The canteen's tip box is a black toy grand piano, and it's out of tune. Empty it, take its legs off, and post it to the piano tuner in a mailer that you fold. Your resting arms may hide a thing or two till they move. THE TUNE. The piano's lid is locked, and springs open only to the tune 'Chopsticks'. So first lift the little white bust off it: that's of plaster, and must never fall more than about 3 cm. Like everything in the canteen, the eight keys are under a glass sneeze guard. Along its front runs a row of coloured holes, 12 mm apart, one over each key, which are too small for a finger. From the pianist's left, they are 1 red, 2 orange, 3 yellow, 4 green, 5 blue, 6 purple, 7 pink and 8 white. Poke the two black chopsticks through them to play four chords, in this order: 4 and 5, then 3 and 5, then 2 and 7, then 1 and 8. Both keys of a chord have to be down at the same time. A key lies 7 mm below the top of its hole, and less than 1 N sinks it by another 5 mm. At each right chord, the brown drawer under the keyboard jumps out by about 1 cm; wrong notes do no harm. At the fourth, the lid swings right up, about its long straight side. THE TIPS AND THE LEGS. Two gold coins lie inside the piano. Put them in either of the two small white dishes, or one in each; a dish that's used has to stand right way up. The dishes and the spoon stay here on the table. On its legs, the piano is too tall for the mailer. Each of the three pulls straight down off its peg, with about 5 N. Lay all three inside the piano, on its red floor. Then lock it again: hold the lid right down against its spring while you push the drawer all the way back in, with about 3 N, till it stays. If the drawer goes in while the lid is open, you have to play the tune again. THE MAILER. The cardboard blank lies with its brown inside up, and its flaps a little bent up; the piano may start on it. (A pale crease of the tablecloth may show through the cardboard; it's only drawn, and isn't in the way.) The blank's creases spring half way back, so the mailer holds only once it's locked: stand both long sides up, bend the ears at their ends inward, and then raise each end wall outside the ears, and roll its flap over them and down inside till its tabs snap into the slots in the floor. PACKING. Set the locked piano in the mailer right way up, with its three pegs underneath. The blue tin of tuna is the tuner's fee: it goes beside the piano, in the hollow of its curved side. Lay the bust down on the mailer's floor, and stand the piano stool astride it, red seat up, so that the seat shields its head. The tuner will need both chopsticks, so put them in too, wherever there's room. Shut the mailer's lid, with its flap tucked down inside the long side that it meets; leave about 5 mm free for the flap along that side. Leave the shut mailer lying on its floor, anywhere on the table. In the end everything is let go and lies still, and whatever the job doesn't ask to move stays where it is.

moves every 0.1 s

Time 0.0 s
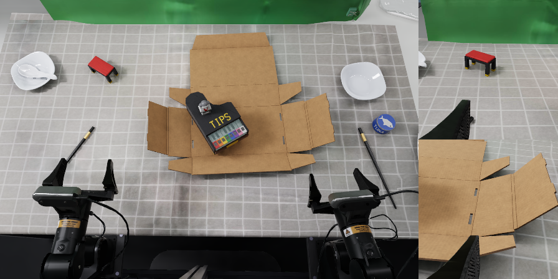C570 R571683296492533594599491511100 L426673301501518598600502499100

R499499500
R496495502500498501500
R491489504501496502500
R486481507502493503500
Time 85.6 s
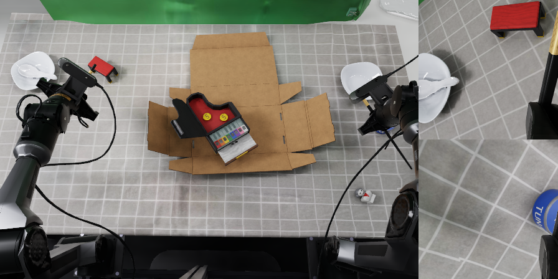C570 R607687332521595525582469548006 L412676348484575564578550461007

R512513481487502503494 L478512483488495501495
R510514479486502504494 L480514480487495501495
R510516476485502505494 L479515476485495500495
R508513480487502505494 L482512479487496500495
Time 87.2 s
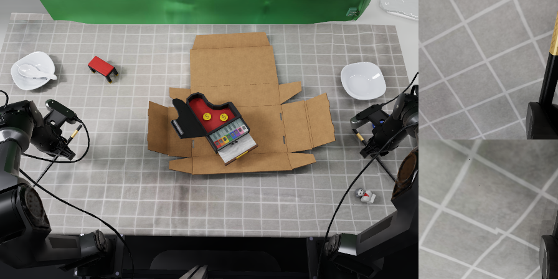C570 R612710316506599487585501552006 L395699315491600496585506448007

R501504500 L500515482492499496495
R501502500 L501516491497499498495
L500516496
L499514500
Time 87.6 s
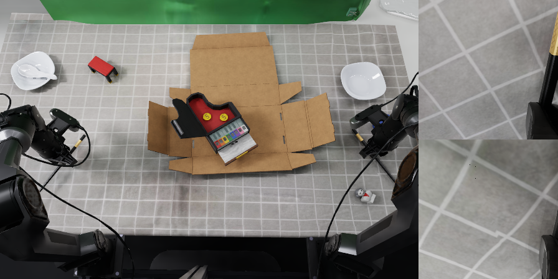C570 R612710316506599487586501552006 L396704311494599490586500448007

L498511501
L498509501
L499508500
L499507500
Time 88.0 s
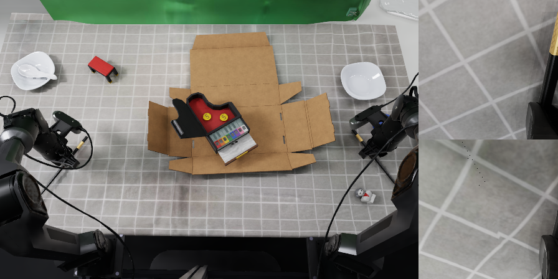C570 R611711316506599487586501551006 L396708311494599490585500448007

L499506500
L498506500
L498504500
L498502500
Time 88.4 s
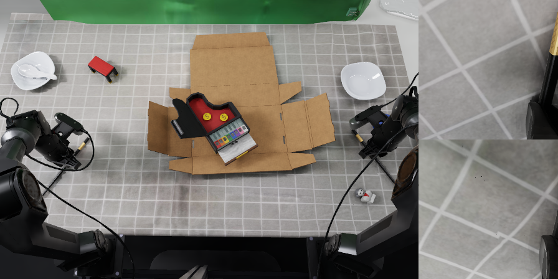C570 R611711316506599487586501551006 L396710311494599490585500448007

hold
hold
L499499500
hold
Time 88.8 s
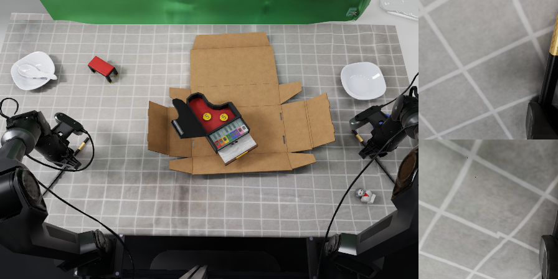C570 R612711316506599487586501551006 L396710311494599491585500448007

hold
hold
hold
hold
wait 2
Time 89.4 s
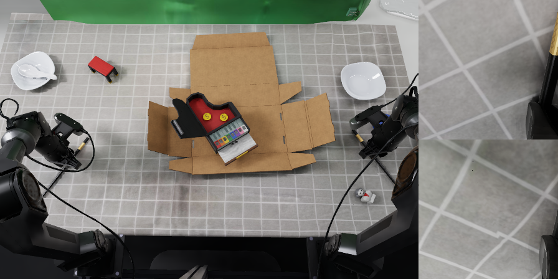C570 R612711316506599487586501551006 L396710311494599491586501449007

hold
R500500500500500500516 L499499500500500500516
R500499500500500500516 L499499500500501500516
R500500500500500500511 L499499500500501500512
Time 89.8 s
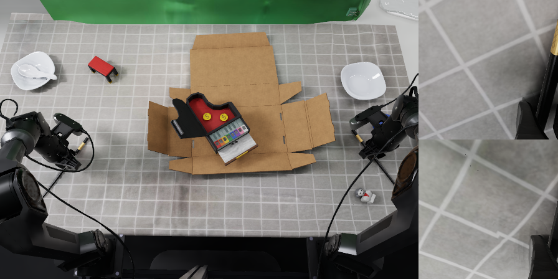C570 R612711316506599487586501551020 L396710311494599491586501449021

L500499501
hold
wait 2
R500488501 L500487502
R499477501 L501476502
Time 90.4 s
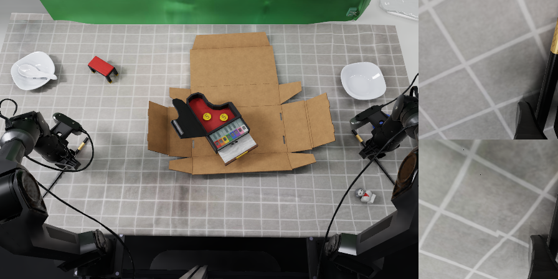C570 R612709316507599488586501551020 L395709311494599492586501450021

R499468503 L501468502
R498464503 L502465502
R490468514503500500500 L503476501
R481473523506499499500 L503487500
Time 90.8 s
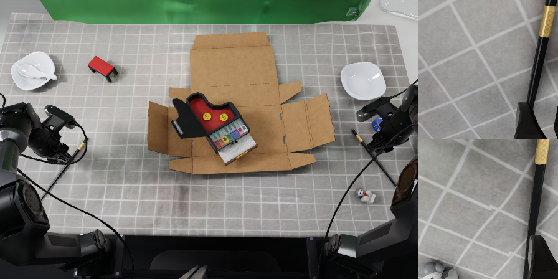C570 R611699318508599490586498551020 L395700312493599492586502450021

R476478529507499499500 L503496500
R471481531508500499500 L502498501
R468482531508500500500 L502498502
R467483530508500500500 L502498502
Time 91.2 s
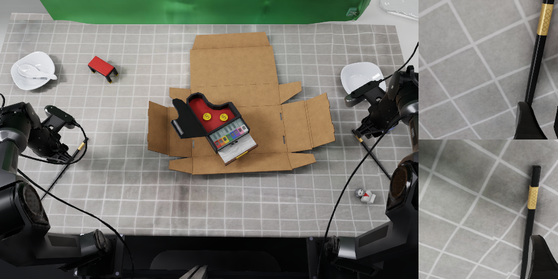C570 R605695326511599497585492552020 L395699312493599491586502450021

R464483528508500501500 L502498502
R462484527508500502500 L502498502
R462484525507500502500 L502498502
R460485523507501503513 L502498501
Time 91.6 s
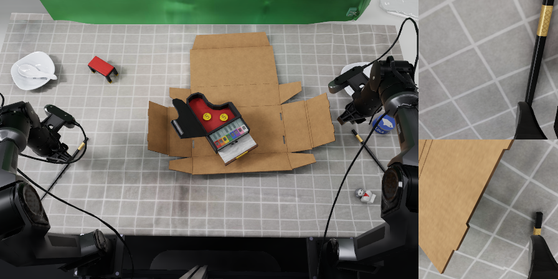C570 R592690336511599507585487551024 L395699312493599492586502450021

R458486521506501503513
R458488519506500503506
R457489517505500504500
R455490516505500504500
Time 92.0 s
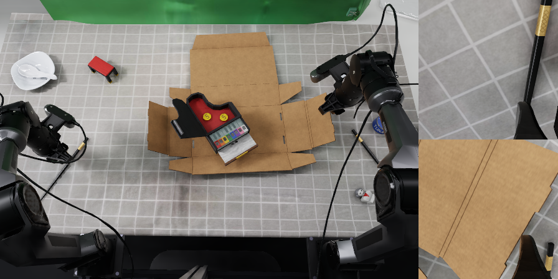C570 R582686342509599513585485550033 L395699312494599491586501450021

R455491515504500504500
R454493512503500505500
R454495509503500505500
R454495507503500505500
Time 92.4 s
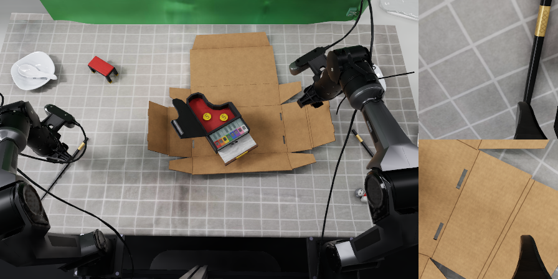C570 R566683346505598519585486550033 L395699312494599491586501449021

R453496506502500505500
R452496504501500505500
R453496503501500505500
R453497500501500505500
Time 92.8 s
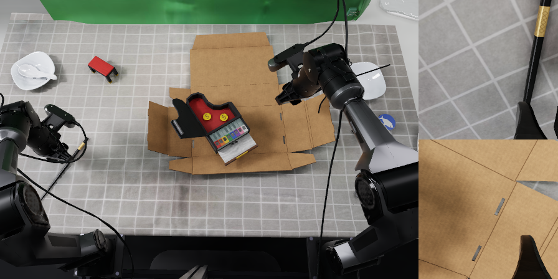C570 R552681347501597523586488550033 L396699312494599491586501449021

R452498498501500506500
R453499497500500506500
R452499495500499506500
R451500494500499505500
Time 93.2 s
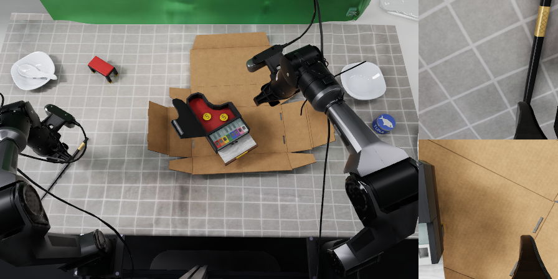C570 R538680346496597524586491550033 L396699312494599491586501449021

R452500492500500505500
R453501490499500505500
R454502489499500505500
R456503489499500505500
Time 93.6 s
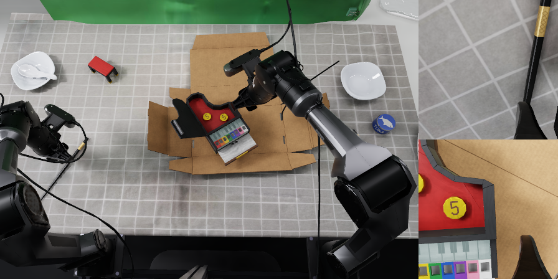C570 R524680343492597524586495550033 L396699312494599491586501449021

R467502492499500504500
R472503493499500504500
R475504494499499503500
R476505494499499503500
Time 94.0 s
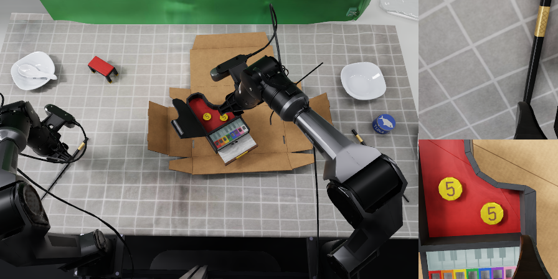C570 R517681340490597523586497550033 L396699312494599491586501449021

R478505494
R480504495
R482503496
R484503497499500502500
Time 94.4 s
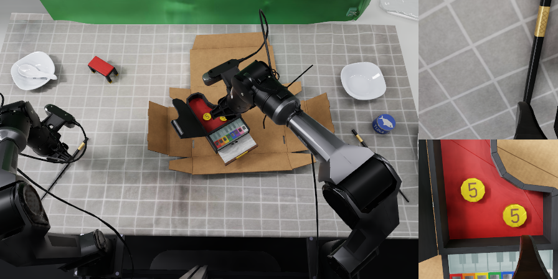C570 R513682338489597522586498551033 L396699312494599491586501449021

R485503498
R485503498
R486503497499499502500
R488502498
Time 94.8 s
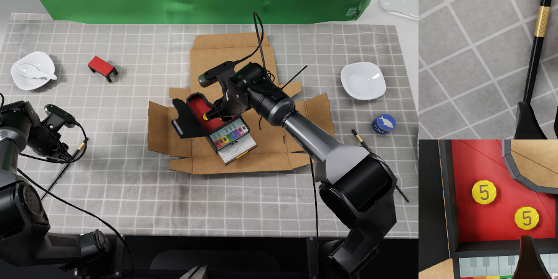C570 R510683337489597522586499551033 L396699312494599491586501449021

R491501500
R492500500
R492500501
R492500500
R493501500
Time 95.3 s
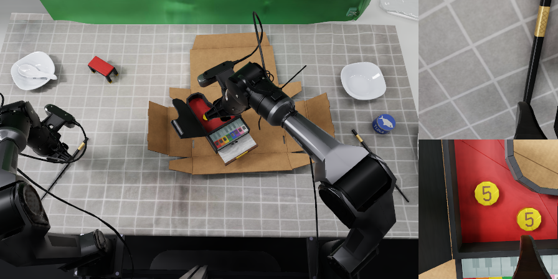C570 R510683338488597522586499551033 L396699312494599491586501449021

R493501500
R493501500
R493501500
R493501500
R493501500
R494501500
R496500500
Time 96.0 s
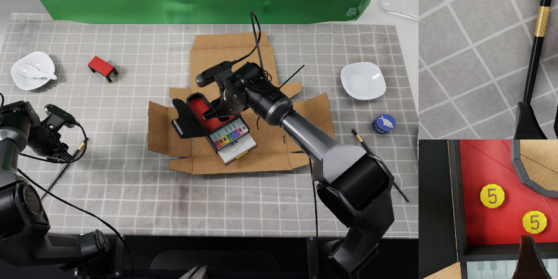C570 R508684338487597521586500551033 L396699312494599491586501449021

hold
hold
hold
R497510501499500499500
R496519502498500498500
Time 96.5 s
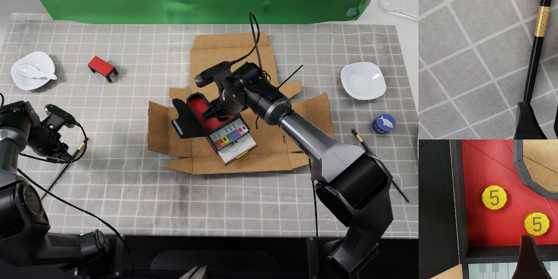C570 R508684338487597521586500551033 L396699312494599491586501449021

R496523502497500498500
R497517502498501498500
R498513502
R498511503499500499500
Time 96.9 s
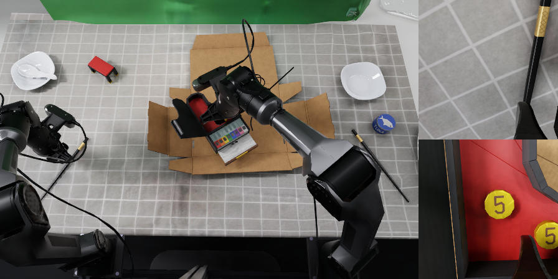C570 R507691338490598518586500551033 L396699312494599491586501449021

R499510503
R499510502
R499507502
R500508501
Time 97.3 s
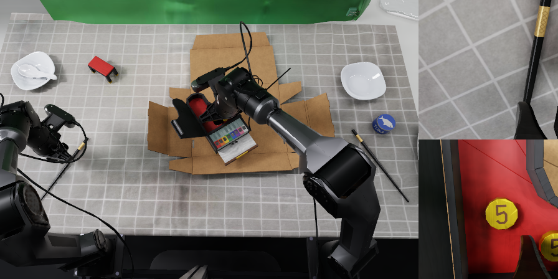C570 R506693339490598518586500551033 L396699312494599491586501449021

R501509501
R501511500
R502509499
R502507499
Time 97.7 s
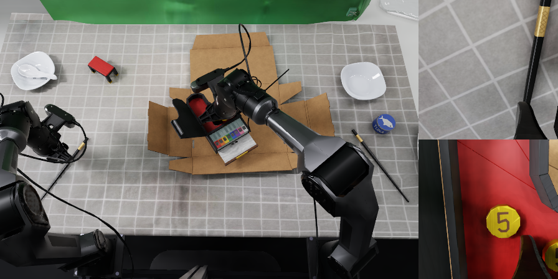C570 R505695339489598518586500551033 L396699312494599491586501449021

R503505498
R503504498
R503504498
R502503498
R502503498
R503503498
R503503499
R503503498
R502503498
R502503498
R503503498
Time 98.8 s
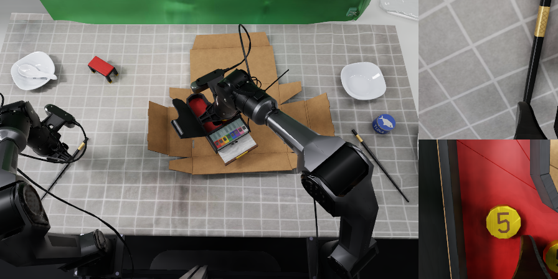C570 R505696339489598518586500551033 L396699312494599491586501449021

R503503499499501499476
R503503499499501499476
R502503498499500499488
R502503498499500499490
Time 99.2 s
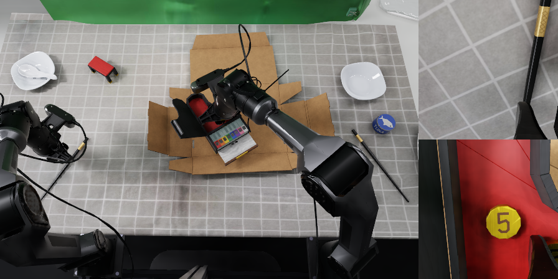C570 R505696339489598518586500551020 L396699312494599491586501449021

R502503498499500499490
R502503498499500499490
R503501498
R503498498
R503497498
R502495498
R502495499
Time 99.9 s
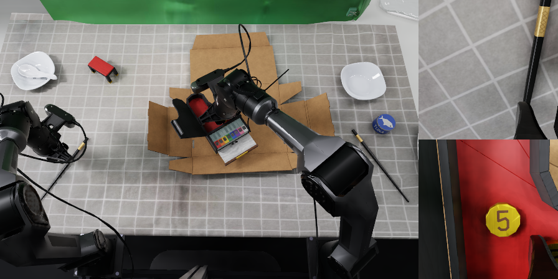C570 R506695339490598517586500551020 L396699312494599491586501449021

R502495500
R501496500
R501497499
R501497499
R501498499
R501498499
R502497500
R502497500
R502497500
R501498499
R501498499
R501498499
R501482499501500501490
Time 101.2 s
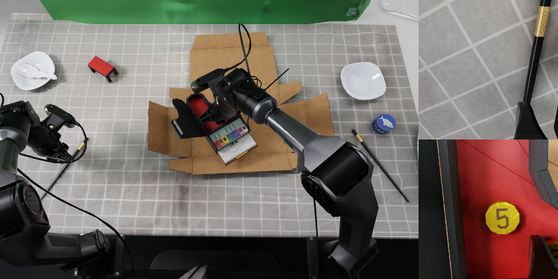C570 R506695339490598517586500551020 L396699312494599491586501449021

R501466499503500502490
R510465511504504503490
R520469522504507504490
R524479528504509503490
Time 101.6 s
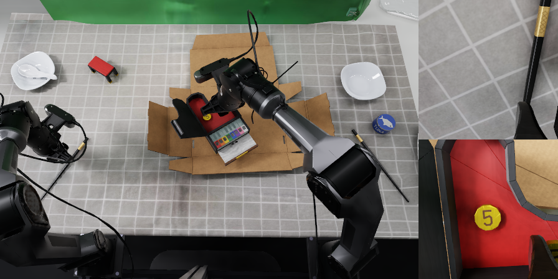C570 R508687343488597521588501547020 L396699312494599491586501449021

R530487529503510502490
R532493528502510501490
R534496528501511501490
R536499528500511501490
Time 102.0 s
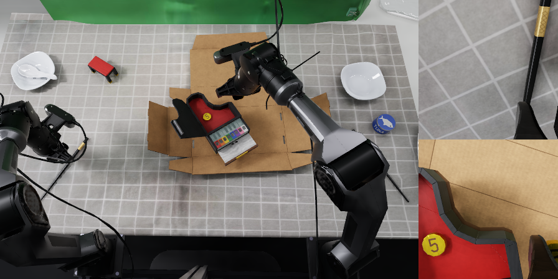C570 R518684352489596525593501536020 L396699312494599491586501449021

R538501526500511501490
R537503524500510500490
R538503523500510500490
R539503522500510500490
